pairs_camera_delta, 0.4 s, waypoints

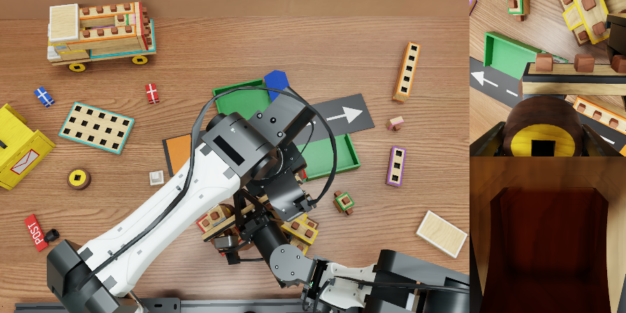R 13 74 782, -50 -77 39, -38 -20 -90, 28. L 82 25 710, 34 18 92, -81 55 19, 51. Camera 899, 0 -34 -94

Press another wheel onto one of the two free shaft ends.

R: position x=-1 y=+0 z=+0 rotation rx=-0.6 ry=-1.3 rz=+0.3 grip=-28 | L: position x=+4 y=+2 z=-15 rotation rx=+0.0 ry=+0.2 rz=+0.5 grip=-40
